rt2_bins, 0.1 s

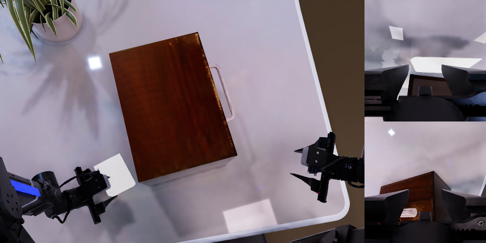R 203 -294 149, 35 60 -72, -86 50 -1, 60. L 276 231 15, 10 -70 -70, 98 20 -6, 60. Camera 196 23 917, 24 -6 -97, -25 -97 0

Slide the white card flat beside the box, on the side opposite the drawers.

0 128 128 128 128 128 128 84 137 128 128 128 128 127 84
